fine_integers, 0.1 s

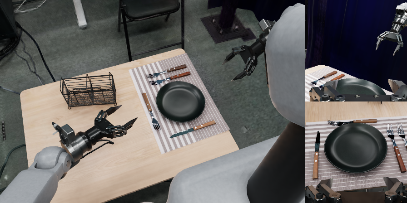R 508 -301 169, 6 64 -76, 100 -9 0, 87. L 450 128 192, 40 -91 -15, -88 -42 22, 87. Camera -46 204 1036, 51 -17 -84, -33 -94 -1
50781,-30131,16852,-19008,-17470,-6980,8725,44960,12802,19169,17030,-8625,12606,8713

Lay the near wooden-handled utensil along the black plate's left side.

50786,-30152,16861,-19003,-17472,-6976,8780,44175,13043,18996,16862,-10093,13673,8779
